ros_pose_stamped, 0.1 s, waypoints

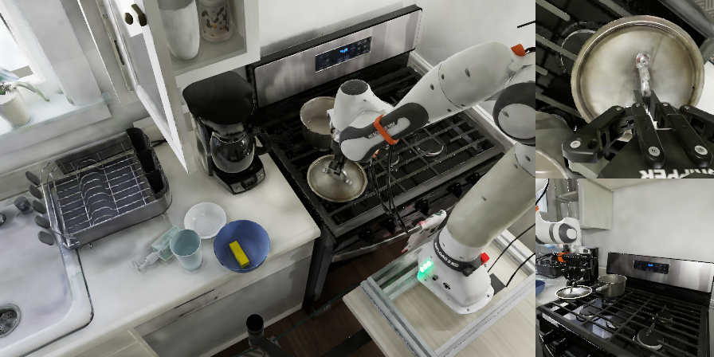R 390 116 133, -2 -1 -100, -47 88 0, 13. Camera -188 714 1180, 51 -30 -81, -50 -86 0
pose: {position: {x: 0.3900, y: 0.1165, z: 0.1325}, orientation: {x: 0.244, y: -0.970, z: 0.004, w: 0.009}}
gripper: {position: 0.0134}

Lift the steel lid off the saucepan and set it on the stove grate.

pose: {position: {x: 0.3909, y: 0.1163, z: 0.0869}, orientation: {x: 0.240, y: -0.971, z: 0.002, w: 0.001}}
gripper: {position: 0.0005}
